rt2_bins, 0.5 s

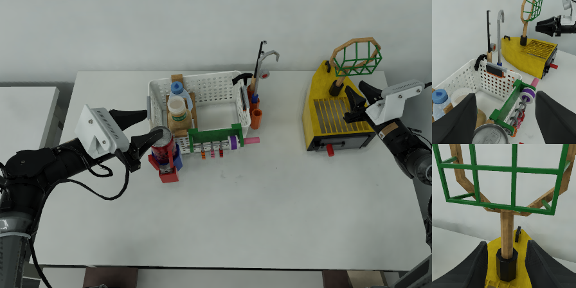R 491 -307 174, 93 35 -15, 35 -94 -1, 31. L 315 164 304, 59 -75 -29, -78 -62 0, 49. Camera 3 14 854, 44 3 -90, 2 -100 -3

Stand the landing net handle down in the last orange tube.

0 148 133 127 128 128 128 162 128 128 128 128 128 128 115
